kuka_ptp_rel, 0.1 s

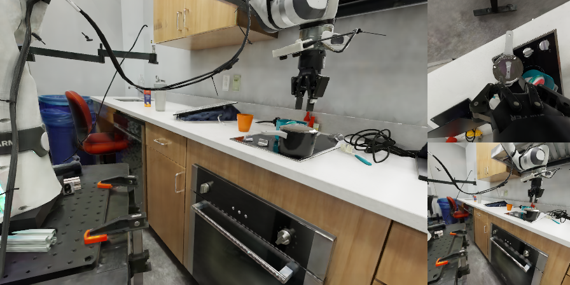R joints -2 35 6 -81 -5 117 12, 719 38 150, 1 -1 -100, 11 99 0, 50. Camera 209 -476 201, 37 89 -26, 93 -36 6

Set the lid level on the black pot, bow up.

GRIP(50.4)
